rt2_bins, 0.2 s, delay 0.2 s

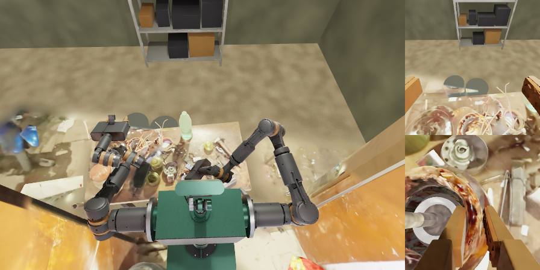R 295 56 105, 32 46 -83, 82 -58 -1, 12. L 458 389 415, 92 -1 -39, -1 -100 0, 72. Camera -169 2 1277, 52 -2 -86, -3 -100 1

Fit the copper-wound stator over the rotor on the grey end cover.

0 128 128 127 128 128 128 255 128 128 128 128 128 128 0
